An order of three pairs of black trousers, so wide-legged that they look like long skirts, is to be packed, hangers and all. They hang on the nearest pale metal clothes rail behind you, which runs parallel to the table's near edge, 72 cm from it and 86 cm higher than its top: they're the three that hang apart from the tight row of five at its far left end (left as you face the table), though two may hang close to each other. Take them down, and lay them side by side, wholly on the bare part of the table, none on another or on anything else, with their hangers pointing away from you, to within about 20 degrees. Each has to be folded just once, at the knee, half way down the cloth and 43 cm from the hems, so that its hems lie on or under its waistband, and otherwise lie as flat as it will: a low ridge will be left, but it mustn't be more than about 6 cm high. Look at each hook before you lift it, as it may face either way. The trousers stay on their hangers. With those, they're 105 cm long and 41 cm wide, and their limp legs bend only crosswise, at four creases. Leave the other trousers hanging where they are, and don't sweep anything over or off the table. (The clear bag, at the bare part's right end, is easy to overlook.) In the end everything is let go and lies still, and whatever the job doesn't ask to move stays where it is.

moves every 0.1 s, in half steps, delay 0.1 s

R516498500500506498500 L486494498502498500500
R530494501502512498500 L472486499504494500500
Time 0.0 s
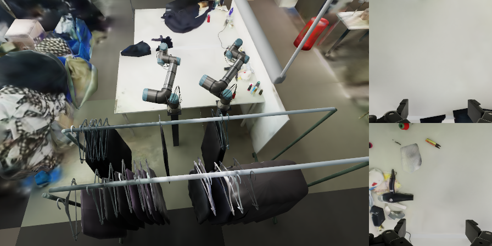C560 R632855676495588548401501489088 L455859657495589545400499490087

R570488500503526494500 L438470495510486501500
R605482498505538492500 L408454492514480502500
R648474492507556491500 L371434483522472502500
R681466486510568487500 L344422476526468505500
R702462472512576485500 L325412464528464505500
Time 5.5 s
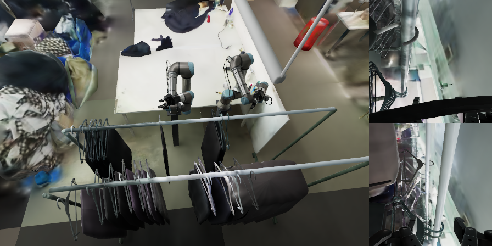C560 R643808469444484418498402521059 L462788454423468444520406526056

R282560467459562467494 L597674483465464468500
R301564466465558474492 L566676483473470473494
R317566463470552481490 L544670485478476477500
R355558468479540488495 L521642488486484482495
R387548471485532492500 L507614491491488489495
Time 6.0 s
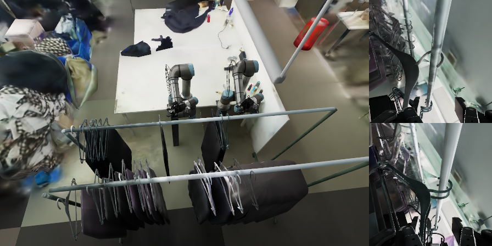C560 R612817463420481443492409541053 L475813451429469437500410544054

R426532480491520495500 L501576494495492493500
R455520487494512497500 L498546496496496496500
R475510493498506498500 L498524498
R488504497 L498512500
R494502497 L498506500
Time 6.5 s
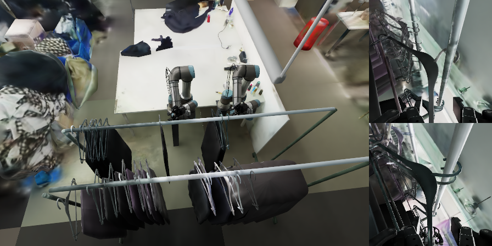C560 R601822460414481453494412546050 L476824450430470435495412546050

hold
hold
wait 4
R489498493 L491496491
R477498485 L480492480
R455496471500500500495 L458486459500500500495
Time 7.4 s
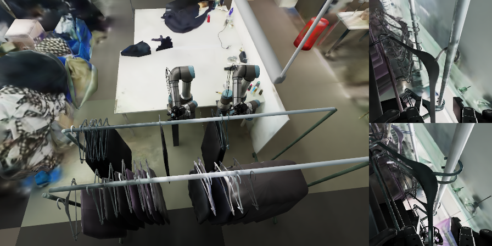C560 R600822460413481454494411546050 L475824450430470435495412547050

R436494459500500500495 L440480443502500500495
R427492454500500500493 L429476434500500500493
R423490451 L423474429
R427490456500500500494 L429474432500500500493
R430488460 L433476436
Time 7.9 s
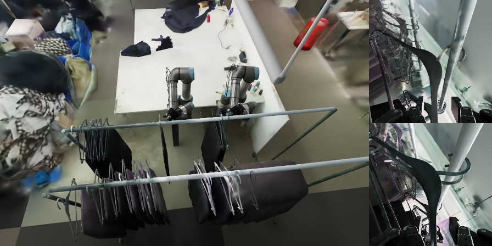C560 R591821454413481454494411546045 L467822442430470435495412547045

R441490467 L446478448502500500495
R451490472 L455482457
R466494482500500500460 L469486470502500500460
R479496488500500500460 L480492480500500500460
R489498493500500500460 L489494489500500500460
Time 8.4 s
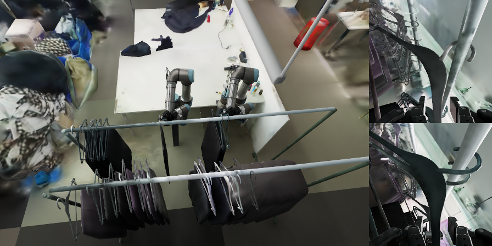C560 R582820449413481454494411546042 L459819434430470435495412547040

R494498497 L495498493500500500460
R498500498500500500469 L498498496500500500468
R500498500498500500483 L500498498500500500483
R500498500498500502484 L500498498500500500483
R500498500498500502484 L500498498500500500483
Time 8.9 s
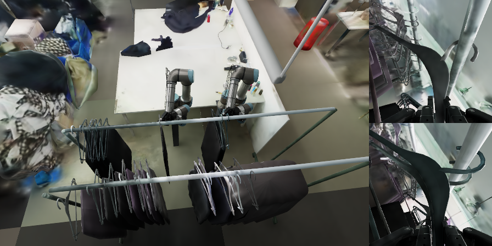C560 R582820449413482454494411546017 L458818434430470435495412547017

hold
hold
hold
hold
hold
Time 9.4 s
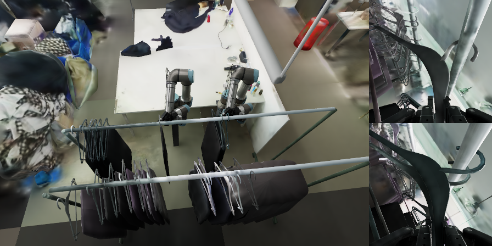C560 R582819449413480454495412547017 L458818433430470435495412547017

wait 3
R502498500 L500498500
R504494502 L500494500
R508486505 L500486500502500500490
R509480507 L500478498504500500490
R515470512 L500466498506500501490
R517464514 L500458496508500501490
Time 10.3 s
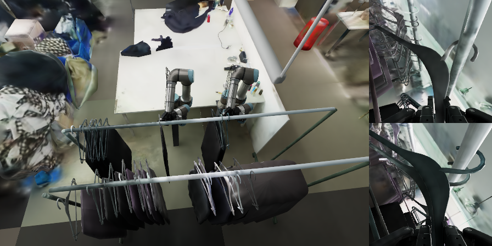C560 R582818449413481454495412547017 L458817433430470435495411546017

R520462518 L501454492510500501490
R522460523 L501450488514500502490
R524462533 L504452480518500502490
R526464539 L505456474520500502490
R526468551 L506468468524500503490
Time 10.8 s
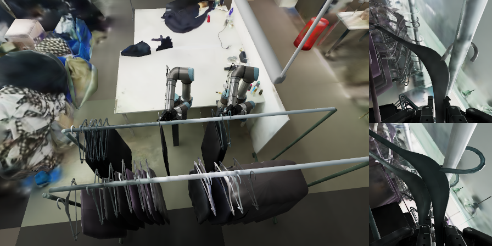C560 R585813452413481454495412547017 L458811431430474433495409540017

R525474561 L506480464526500503490
R526482569500498500490 L504502466524500503490
R526486575500496500490 L503522470522500502490
R526490571500492500490 L502544482518500502490
R527494567500488500490 L501562490512500501490
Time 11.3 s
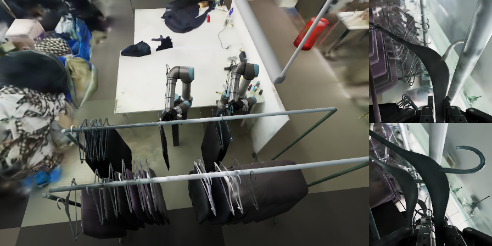C560 R588810460414481454495412547017 L459809426431482430497404529017

R528496553500484498490 L500578504508500501490
R532498542500480498490 L498586516502500500490
R533500530500478500490 L497582530494500499490
R534502524500476500490 L496580540488500499490
R534502518500474500490 L494568554482500498490
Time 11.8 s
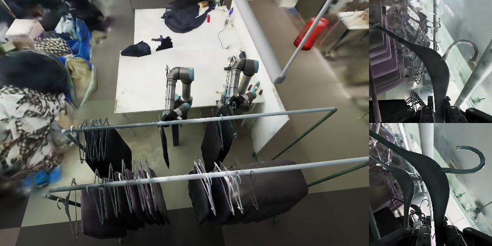C560 R593809468418481445490412546017 L459821428431483430497403526017

R534502516500474500490 L493558564478500498490
R534502516500474500490 L491542579474500497490
R534502516500474500490 L488532593472500497490
R531502514500478500490 L487520599472500497490
R529502513500480500490 L488510605474500497490
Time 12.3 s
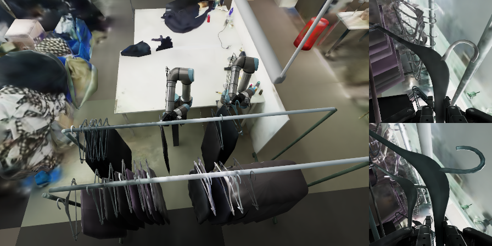C560 R598809470426481436485411544017 L458829437430477432496407536017

R523502511500484500490 L490504591478500498490
R519500508500486500490 L492500576482500498490
R513500506500490500490 L494498552488500499490
R508500505498494500490 L496498532492500501490
R504500502 L498498518
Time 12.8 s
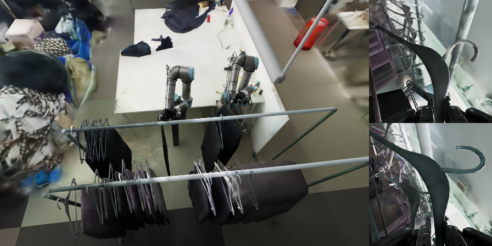C560 R601809471432481430481411542017 L456830450430471435494411545017

L499498510
L499498506
L500498504
hold
hold
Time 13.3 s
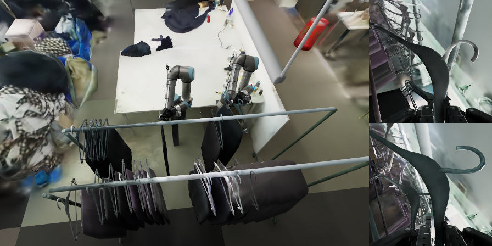C560 R601809472432480429481412543017 L456830451430470435495412546017

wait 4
R508500499502496500490 L497494506500496498490
R516498498502492500490 L492490513
R536494498502484500490 L485482523500492498490
R553492498500476500490 L480474532502488500490
R579488497500464500490 L469466539502486500490
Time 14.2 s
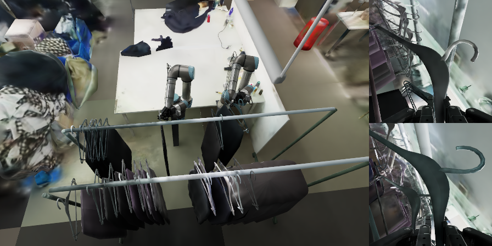C560 R603809472434481427480412542017 L455828452431469434494412547017

R601486497500454498490 L463458546502484500490
R625482498500444498490 L452452549502482500490
R643478498500436500490 L444448550502482498490
R657470502500432500490 L432444549500482498490
R666462507500428500490 L424442548500482498490
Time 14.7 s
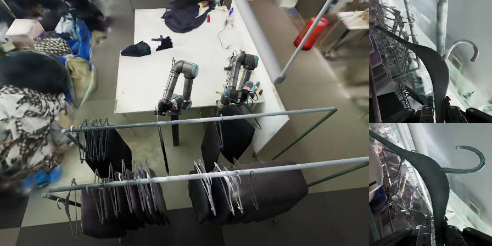C560 R621806471456481412469412535017 L448820460438469428490412546017

R674450513500426500490 L413440543500484498490
R679440520500426500490 L405440538502484498490
R686426531500424500490 L397438537502486498490
R689414537500424500490 L389434538502488498490
R692406544500424500490 L386430546502490498490
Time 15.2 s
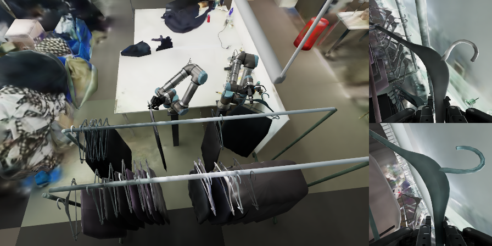C560 R644799472489481403459412522017 L435811466444469423486412545017

R694400550500424500490 L383428553502492498490
R693396556500426500490 L384426561
R692392564500426500490 L386426570
R687390575500426500490 L393426578
R680390583502426500490 L396430585
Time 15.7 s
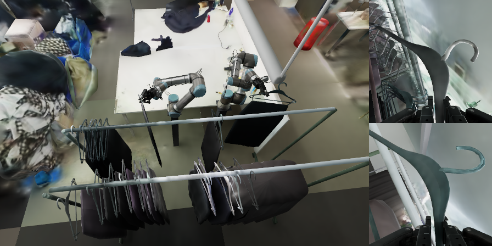C560 R673783479527480406453412505017 L418799473447469421484412545017

R672390598502426500490 L405434592502502500490
R665390611502426500490 L413438595502504500490
R657390624502428500490 L423446594502506498490
R652390636500428500490 L431452593502508498490
R645392645500430500490 L440456590502508498490
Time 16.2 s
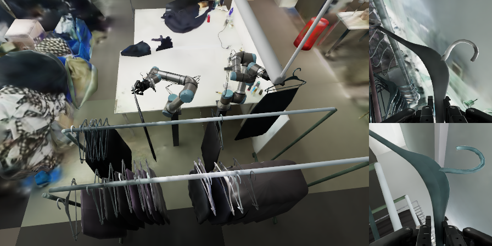C560 R699767494560481423455412487017 L405789487446469421485412545017

R638392650500430500490 L446458587500510498490
R629398659500432500490 L452460587500510498490
R622402667502432500490 L456460588500512498490
R611408677502434500490 L459458592500512498490
R602414687502436500490 L461456596500512500490
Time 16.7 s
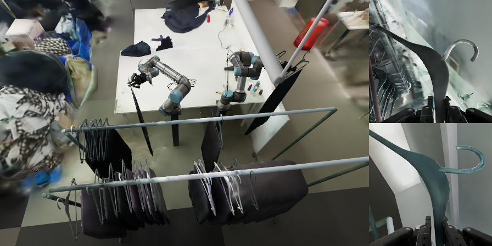C560 R720751517584480449462412472017 L398782499442470424487412545017

R591420695500438500490 L458454606500514500490
R582424702500440500490 L457450614500516500490
R571430709500440500490 L454450626500518500490
R563436712500440500490 L453448636500520500490
R550444717502440502490 L449450645500524500490
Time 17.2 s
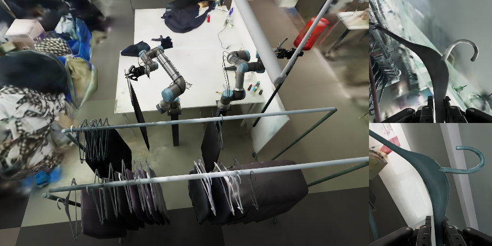C560 R733738546596480478473412462017 L391775515437470429491412546017

R538452718502440502490 L449452653500526500490
R521462722502440502490 L446458661500530502490
R507470724500440500490 L445460667500532502490
R493478727500442500490 L443466671500534502490
R480484729500442500490 L442470673500536504490
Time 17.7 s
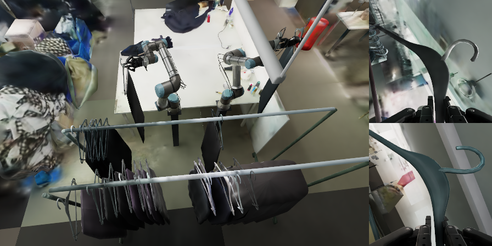C560 R739731579598481508487412455017 L383769538427470439498411546017

R468490728500442500490 L442472673498538504490
R458494727500442500490 L442476673498538504490
R445496721500442500490 L443480671498538502490
R433498718500442500490 L445482669498540502490
R416500710500442500490 L447486665498540502490
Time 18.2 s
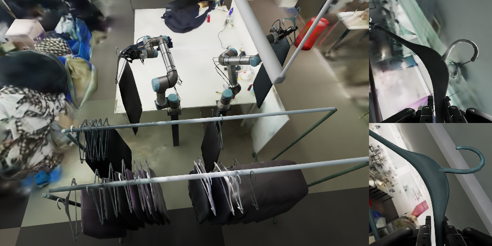C560 R734730616590481540502412453017 L374765566416468455510411545017

R403502704500444500490 L448488661498540502490
R387504699500444500490 L450494659498540502490
R375506695500444502490 L450496655498538500490
R366508690500444502490 L450498655498540500490
R360510688500444502490 L453500654498540500490
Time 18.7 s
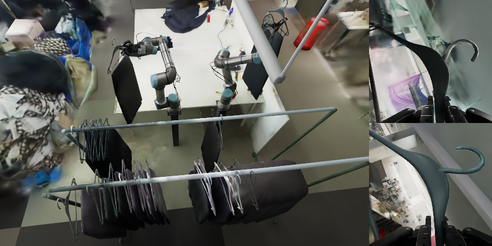C560 R720730644576481562514412456017 L367763586410467472519412543017

R353512681500444500490 L452502658498542500490
R348514674500446500490 L450504659500542500490
R341518663500446500490 L449506665500544500490
R334520654500448502490 L449506669498546500490
R325524645500448502490 L450508676498546500490
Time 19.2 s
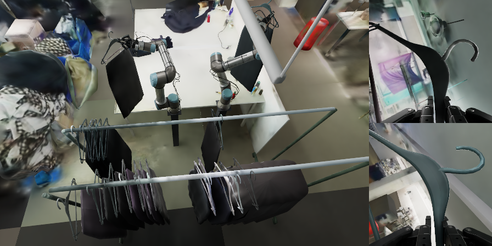C560 R698731671555481581526412461017 L360763609406466491529412537017

R316526636500448502490 L452508680498546500490
R310528630500448500490 L455510682498546498490
R307530625500450500490 L459510685496546498490
R303532621500450500490 L465508685496546498490
R302534619500450500490 L471508686496546498490
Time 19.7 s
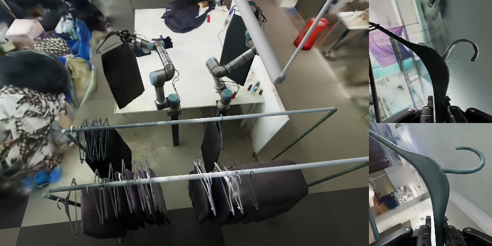C560 R671735692531481593536412470017 L353763635407466514537412530017

R302538617500452500490 L477510687496544498490
R302542617500452500490 L481510687496544498490
R304550615500454500490 L485510687496542498490
R304556615500454500490 L487510688496542498490
R304564613498456500490 L489510688496542498490
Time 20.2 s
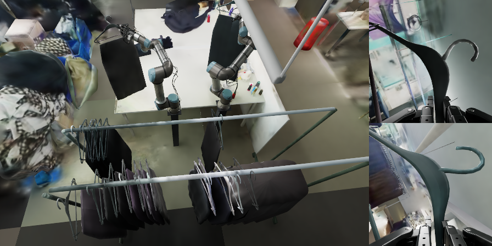C560 R642740709507480598542412479017 L350764663413467535542412522017

R304570611498456500490 L489510688496542498490
R307576609498456500490 L489512686494540497490
R307580607500458500490 L489512684494540497490
R311582608500458500490 L490514678496536498490
R315582606500460500490 L490516674496534500490
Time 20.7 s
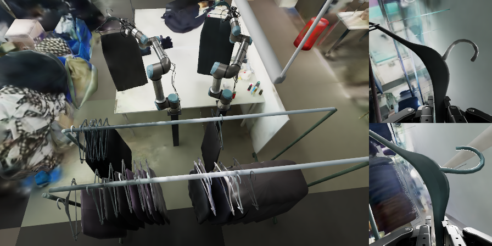C560 R610752728483481597546412491017 L349765693423469555545412513017

R325578607500462500490 L489518666496530500490
R333574608500464500490 L488520660496526500490
R347570610500468500490 L487522648498520500490
R357568611500472500490 L489522638498516500490
R375562607500476500490 L488522621498514500490
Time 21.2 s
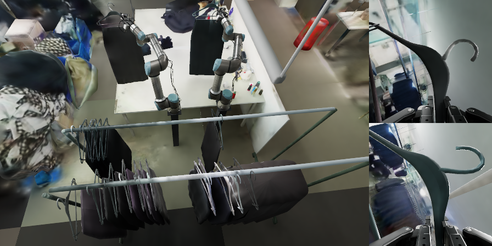C560 R587762743466481592547412499017 L347767714430469565547412508017

R390556602500478500490 L490522610498510500490
R408548588500482500490 L491520594498508498490
R423540578500484500490 L493518580498506498490
R441532560500488500490 L493514562
R455524545500492500490 L494512550
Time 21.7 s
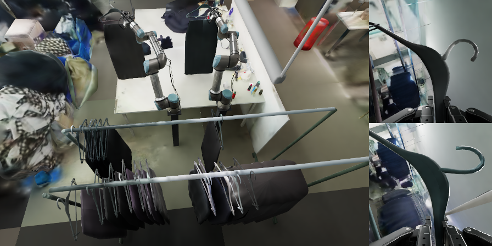C560 R572770757457481588547412504017 L346770730434470569547412506017

R471516529 L496510534
R482508516 L498508522
R491504509 L498506514
R496502504 L499504510
L499504506
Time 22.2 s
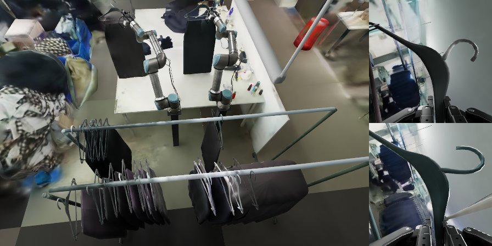C560 R567772762454481587547412505017 L345771734434470569546412506017

L499504506
L500504504
L500504504
hold
hold
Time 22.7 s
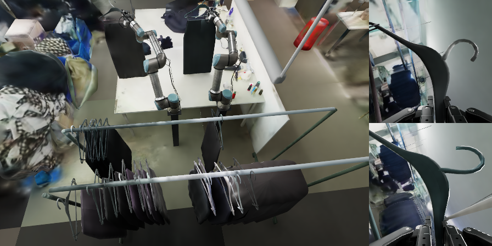C560 R567773762454481587547412505017 L345771735434470569546412506017

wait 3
R499504492 L499504490500502500490
R496510485 L500508482500504500490
R494520461498500502490 L501518458500506500490
R491526437 L502520432500506502490
R494530407496500504490 L505526400498506502490
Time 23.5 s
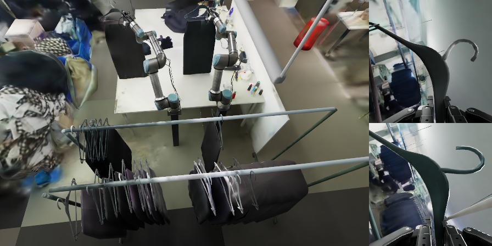C560 R567774760454481587547412506017 L345774733436471571546411506017

R497532383494500503490 L508530376496506502490
R505534362490500501490 L512530354490504499490
R511534346486500500490 L516530341486504498490
R516544339480500498490 L519540333480502498490
R518556337474500497490 L519550329474502497490
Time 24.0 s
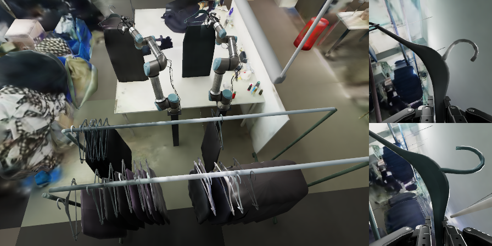C560 R567778743454484588547412509017 L346778716437474573546412508017

R518576339468500496490 L519574333468500496490
R518594343464500496490 L518596339464500496490
R516618355462500496490 L519618349462500496490
R515634363462500496490 L518636359462500496490
R514652375464500496490 L517652371464500496490
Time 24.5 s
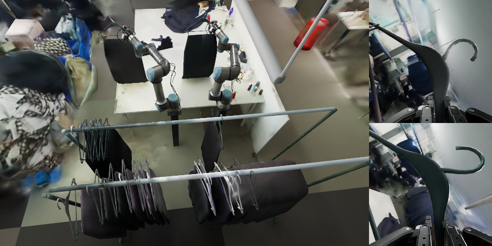C560 R569790720454499589546414523017 L349789692437487577545413522017

R513664383466500496490 L515664381466500496490
R512672393470500497490 L514672391470500497490
R511678401472500497490 L514678397472500497490
R510682409476500497490 L513680405478500498490
R509686417478500498490 L512684413480500498490
